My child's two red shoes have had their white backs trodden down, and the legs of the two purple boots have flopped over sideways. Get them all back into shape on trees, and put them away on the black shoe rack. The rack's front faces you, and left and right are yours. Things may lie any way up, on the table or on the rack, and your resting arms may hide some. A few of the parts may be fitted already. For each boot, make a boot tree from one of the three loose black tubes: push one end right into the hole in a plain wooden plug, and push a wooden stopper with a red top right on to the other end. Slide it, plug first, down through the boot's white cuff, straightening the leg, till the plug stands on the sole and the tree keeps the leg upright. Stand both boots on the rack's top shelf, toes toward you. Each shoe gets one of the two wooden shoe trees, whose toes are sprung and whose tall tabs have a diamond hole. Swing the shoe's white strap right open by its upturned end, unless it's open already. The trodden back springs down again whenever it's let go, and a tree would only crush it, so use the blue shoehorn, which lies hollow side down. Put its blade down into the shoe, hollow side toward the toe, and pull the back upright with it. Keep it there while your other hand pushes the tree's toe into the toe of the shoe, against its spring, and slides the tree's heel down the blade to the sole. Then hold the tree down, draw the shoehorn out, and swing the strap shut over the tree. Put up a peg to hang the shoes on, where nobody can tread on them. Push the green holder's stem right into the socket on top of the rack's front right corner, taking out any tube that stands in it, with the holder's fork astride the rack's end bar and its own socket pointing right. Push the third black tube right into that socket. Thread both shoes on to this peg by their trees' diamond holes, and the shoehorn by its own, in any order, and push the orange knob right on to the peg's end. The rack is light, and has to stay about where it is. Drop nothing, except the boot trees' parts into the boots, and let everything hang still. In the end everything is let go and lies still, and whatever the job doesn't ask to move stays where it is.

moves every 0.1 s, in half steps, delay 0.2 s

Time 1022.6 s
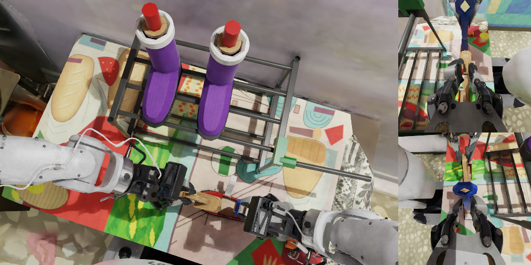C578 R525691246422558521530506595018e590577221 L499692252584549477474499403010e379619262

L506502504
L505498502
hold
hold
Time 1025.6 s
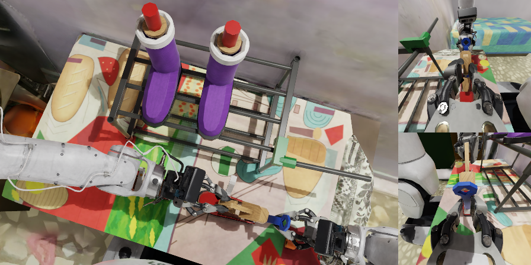C578 R548704239405516526527506596018e607615211 L521692246596508472472501404010e396638266

L494552500504500524490
Re509502484 L501530497508500527490
Re508502482 L508518497508500529490
L509512495509500531490
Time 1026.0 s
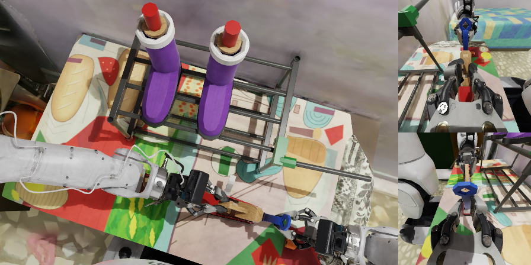C578 R548704239405516526527506596018e608615210 L520703247594523473472501404010e398640266

L508512497510500533490
R490498502497498491490 L509512495509502531490
R482494504493500481490 L511514494509502531490e519498510
R474486509492500473490 L512516493508500529490e525504510
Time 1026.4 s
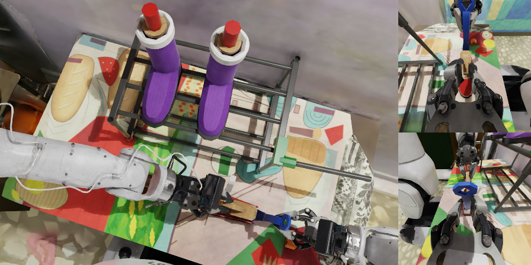C578 R547705239405517526527507596018e609614209 L521706247586544475472500404010e400637269

R470486511493500469490 L513516495508500527490
R474486509494498472490e502442487 L515520495508500527490
R479488507495498481490e502460489 L517520494509500524490
R486490507498500490490 L515518495507500519490
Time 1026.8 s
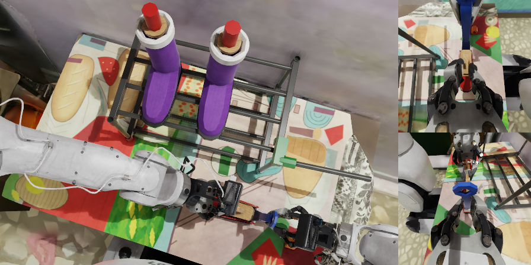C578 R542704241412540524529507596018e609603208 L524711246573565479472500404010e407637272

R489490504501500496490 L511516496504500516490
R491492503 L509516497503500514490
R492494503 L508516497504500511490
R495494504500498500490 L506514498504500511490
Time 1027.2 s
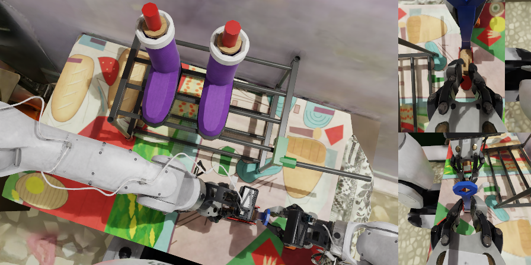C578 R541704241414546524530506595018e609598207 L527713245565573481472500404010e415637274

R494494502 L502512499502500510490
R494494502 L502514499501500508490
R496496501 L502516499503500508490
R496496501 L498514501
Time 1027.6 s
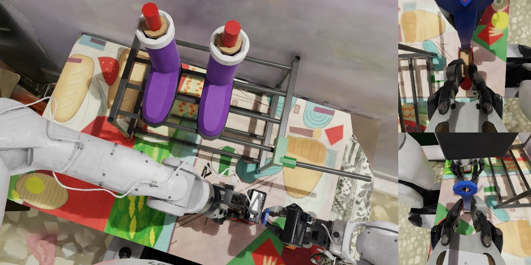C578 R541704241414546523529507595018e609598207 L529715244561577482471501404010e419638274

R499496503 L494510502
R498498501 L494508502
L494508502
L494508502
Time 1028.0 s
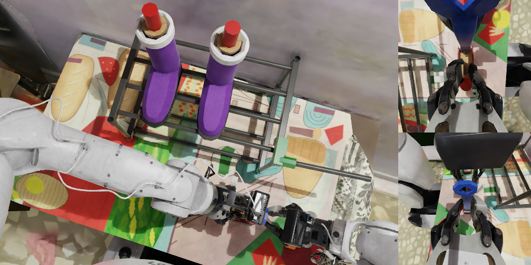C578 R540703241414546523529507596018e609598207 L530716244560578483471501404010e421638274

L494508502
L492508503
L492508503
L494508502
R502484499501504502490 L494512502499498504490
R506468500502506506490 L495516504
R514460497503504508490 L497514503
R515462495502502506490 L496510501
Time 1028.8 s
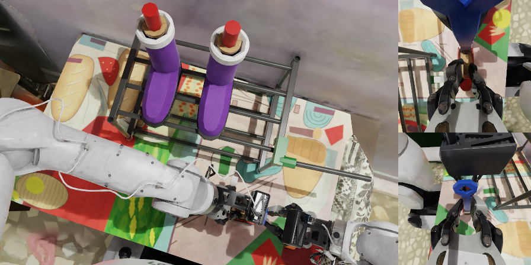C578 R540699242413543525531506595018e609596205 L530716244559579483472501404010e421638274

R513472495 L494510502
R514478497501500504490 L494510502
R516482496502500506490 L496510501
R516488496 L496510501
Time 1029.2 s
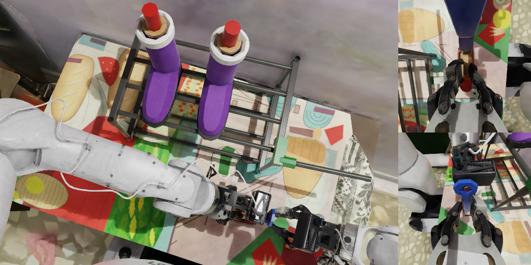C578 R542692241411538526531506595018e610593201 L530716244559579483471501404010e422638274

R514492497501500502490 L494510502
R511492496e507502483 L494510502
R514494497499500503490e506502481 L494510502
R513492500 L494510502
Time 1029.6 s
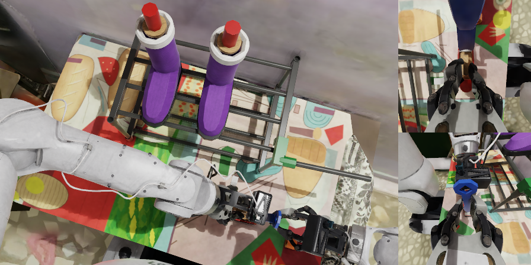C578 R543689240410535526530506595018e611592199 L531716244559579483471501404010e422638274

R512494498501502502490 L494510502
R509498497 L494510502
R508502497 L494510502
R506504500 L494510502
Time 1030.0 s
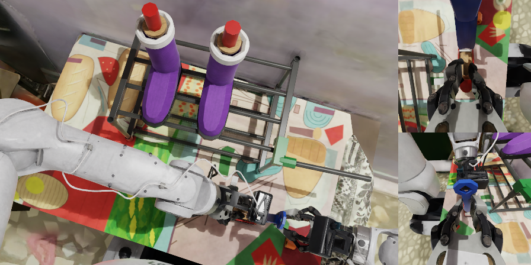C578 R544687240409533527531506595018e612592196 L531716244559579483471501404010e423639274

R504504499 L494510502
R504504499 L492510503
R504504499 L492510503
R504504499 L492510501
R504504499 L492510503
L492510503
L492510501
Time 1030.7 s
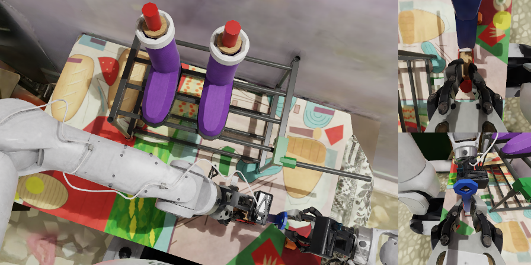C578 R545688240410533527531506595018e612592196 L531716244559579483471501404010e423639274

L492510501
L492510503499498504518
L492510503499498504518
L494508500499498503514
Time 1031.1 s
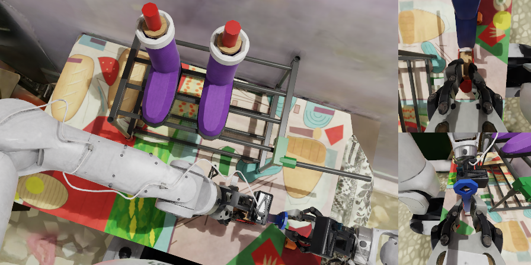C578 R545688240410533527531506595018e612592196 L531717244559579483472500404013e423639274

hold
hold
hold
hold
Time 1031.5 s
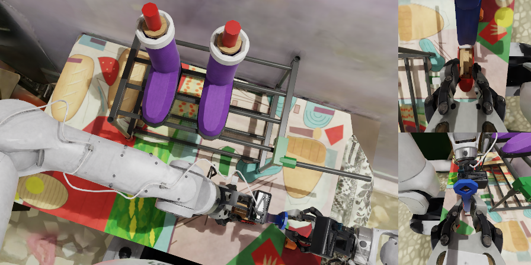C578 R545688240410533527531506595018e612591195 L530718244558580483473500404027e421638274

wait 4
R535476498 L485472505501502497500
R571454496504502499490 L469444509
R584470514509506495490 L475452524506500504505
R577496525508506493490 L488474532512500510505
R571508527508506493490e510516480 L495484534513500512500
R569510526509506495490e510522480 L503492533514500514500
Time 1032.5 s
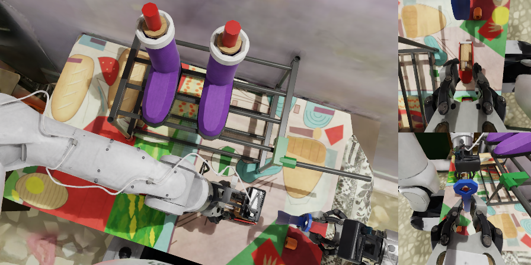C578 R560683241411535530533503594018e612588191 L525711248555582486473502404031e419634276

R570508528509506495490 L507502536516498515500
R570508528509504495490 L509508537517498517500
R569510526509504495490 L508510535515500518500
R569512526506506494490 L509508537515498518500e540500500
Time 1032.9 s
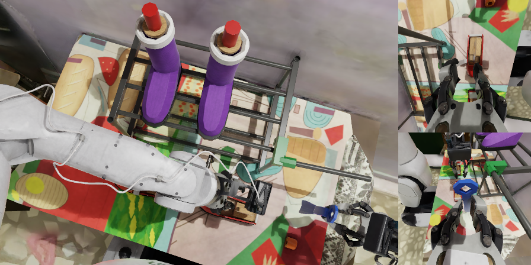C578 R572685245413536534536497593018e613591189 L525710254546588494473508404031e423631278

R567510527506506494490e509532488 L507508538515498518500e540500498
R565510528509506495490e509536488 L508516529514498514500
R568508531511508496490 L507526525511500513500
R567512531509506495490 L504532524510500511500
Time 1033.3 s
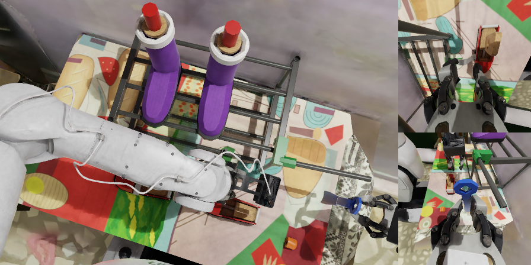C578 R588687251416538540539490592017e614597190 L526713261534594505473515405031e432631278

R559514540508506493490 L504532516506500506500
R551514552511508490490e499536515 L501534504
R545514554512508491490e498536513 L499536498
R526506531507504495490 L495510485
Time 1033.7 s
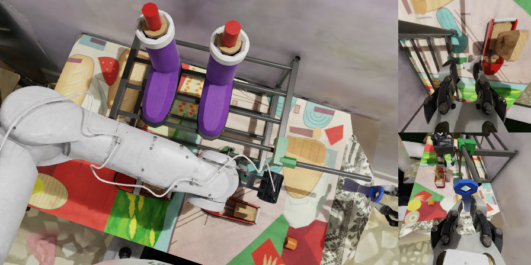C578 R600690259421540546543482589017e615603192 L527719264529595509472517406031e437632277

R505502509 L492486471496500501500
L491474463492500503500
R499498503 L491472463492500503500
R499496504 L491476463492502503500
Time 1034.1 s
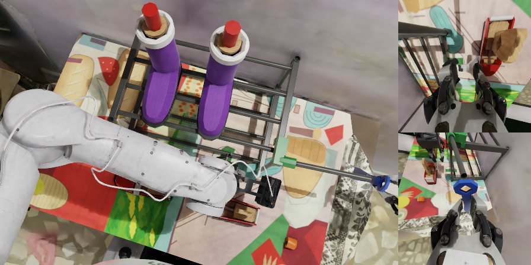C578 R603691262422540549544479587017e614606194 L525719259528596507473514405032e437633277

R499496504 L491478463492502501500e490508497
R499496503e502506489 L490486461492500501500e490514495
Re503508486 L489494457492500501500
L490502459492500503500
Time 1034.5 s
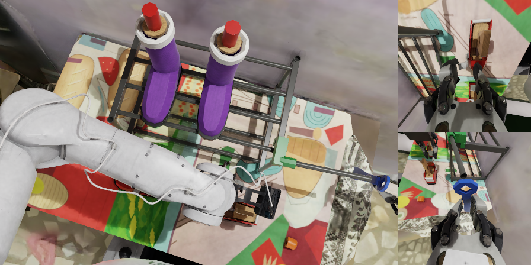C578 R603690263422540548543479588017e615607193 L523715252526596501472509404032e436633277

L489508464492500503500
L490512465492502503500
L490514467492502503500
L494518470
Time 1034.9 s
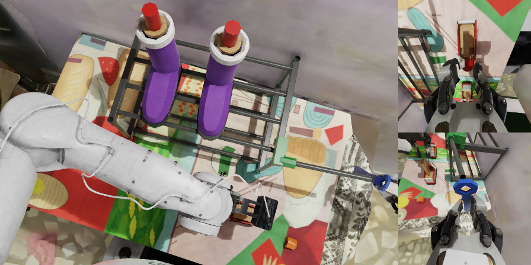C578 R603690263422540549544478587017e615607192 L520716245525597496472503404032e435636276

L496522472
L498528475
L499530479
L498520490
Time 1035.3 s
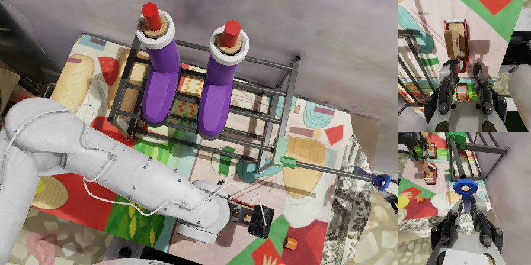C578 R603690263422540549544478587017e615607192 L519720239524597494472501404032e435638274

L501518491
L504520492
L503522490
Re501506491 L502514495
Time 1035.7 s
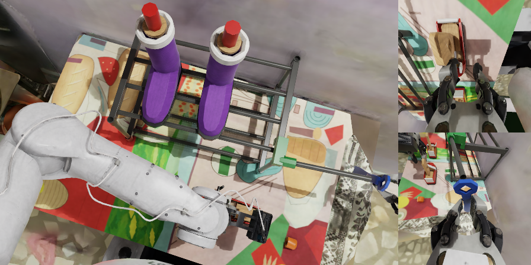C578 R603690263422540549544478587017e615607192 L519724237524597494472501404032e436640273

Re503508490 L503510497e499514492
L504512499e501514491
L505514496
L504508499
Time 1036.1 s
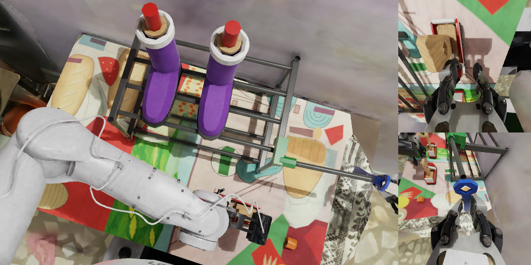C578 R603690263422540549544478587017e615608191 L520727236524597494472501404032e437642272

L503508497
L504510499
L502508499
hold
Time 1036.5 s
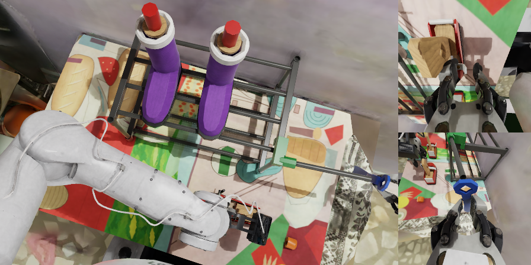C578 R603690263422540549544478587017e615608191 L520729236524597494472501404032e437644271

hold
hold
R489504504
R479506507501500502490
R483500506
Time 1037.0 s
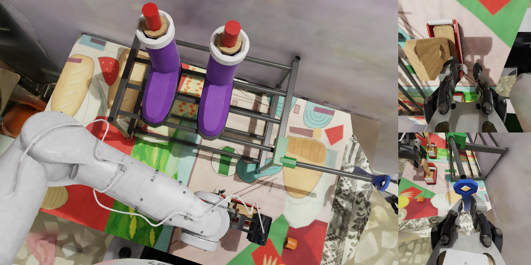C578 R603691263423540549544479587017e615608191 L520729236524597494472501404032e437644271

R485502505
R484502508
R484498508
R489496506
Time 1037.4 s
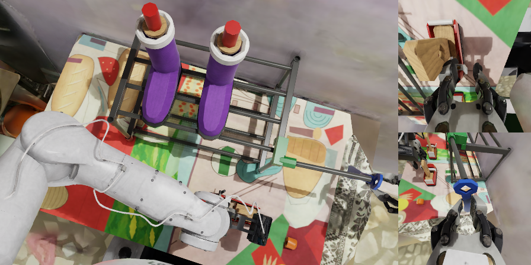C578 R599692264422540549544479587017e615608191 L520729236524597494472501404032e437644271

R491496505
R489496506
R486496507
R488496507
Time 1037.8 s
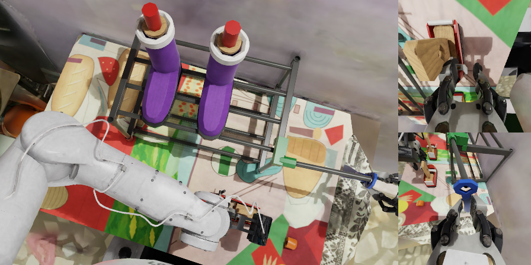C578 R597692264422540549544479587017e615608190 L520729236524597494472501404032e437644271

R495498504
R501498504
R501498502
hold
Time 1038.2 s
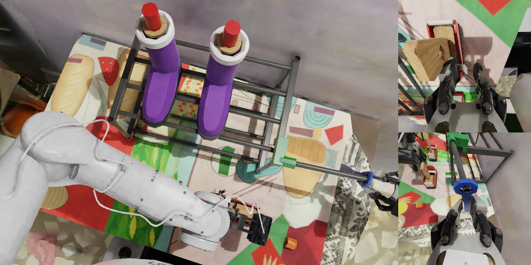C578 R596692265422539549544479587017e615607190 L520729236524597494471501404032e437644271

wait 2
R485500499489500506490
R473502497481500511490
R478502497486498507490
R482504498487498505490
R482504498488500507490
R480504499489500506490
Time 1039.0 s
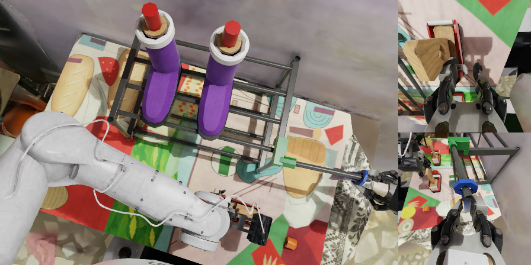C578 R592692264420540545545490589017e615607192 L520729236524597494471501404032e437644271

R483506495489500504490
R488506496491500503490
R489502500
R487504500e495492517
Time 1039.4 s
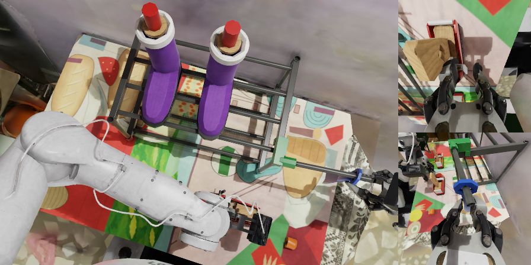C578 R588693264418540542545499589017e614606193 L520729236524597494471501404032e437644271

R487504500e496490518
R491504499
hold
hold
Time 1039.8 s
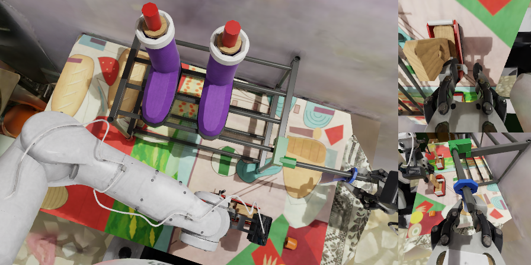C578 R586693265418540542545500589017e614605195 L520729236524597494471501404032e437644271

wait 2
R501500497498500501524
R499500498498500501524
R500500500500500500519
hold
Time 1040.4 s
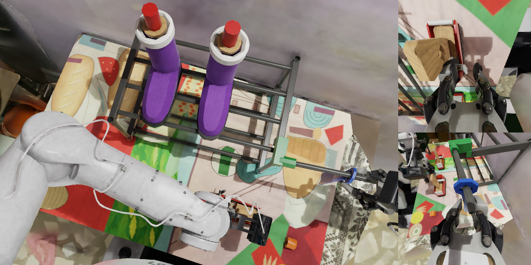C578 R586694264418540541545501589036e614605196 L520729236524597494471501404032e437644271

hold
hold
hold
hold
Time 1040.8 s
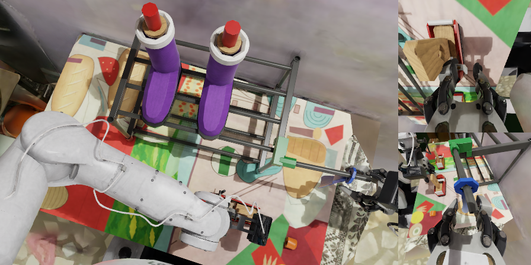C578 R586694264418540541545500589040e614605195 L520729236524597494471501404032e437644271

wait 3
R525488487 L498480501498500501508
R550478474 L498460501498500501508
R551482477 L503458503499500498505
R514508467505500490493 L483462512501498497500
R483530453510500481493 L459460521
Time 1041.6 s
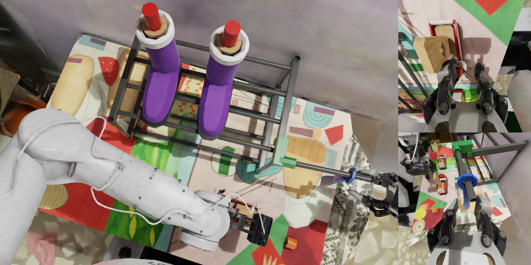C578 R592690261418540541545500589040e615604191 L520724236524597493471500404039e435642272

R471534449511500483495 L454460525504498499500
R458528460510500486500 L451464528505498496500
R448528468509498484500 L444468529
R440526469507498483500 L439470531503498497500
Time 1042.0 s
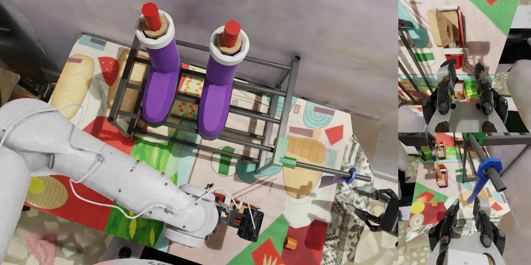C578 R588698252424548544544488589033e616603181 L511718240525597495473502404039e427637275

R458514479505498490500 L461480521e446488498
R452504492500496494500 L459482521503500497500e443488495
R440508498496496489500 L447478523
R422506496496494489500e499500485 L437474531503498497500
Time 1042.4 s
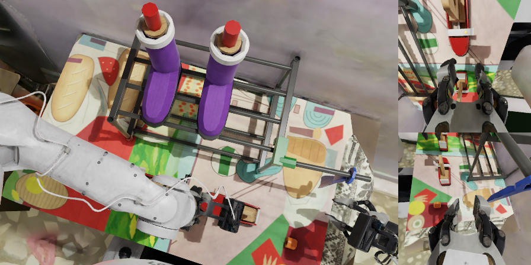C578 R579702248428554543540482590033e616603173 L501714245527596497473505404039e414633275

R448502497498496494500e500504487 L461482521
R448496504496496495500 L458486519502498499500
R438498510492494490500 L446484526503498497500
R420496508491492493500 L434482534506496498500
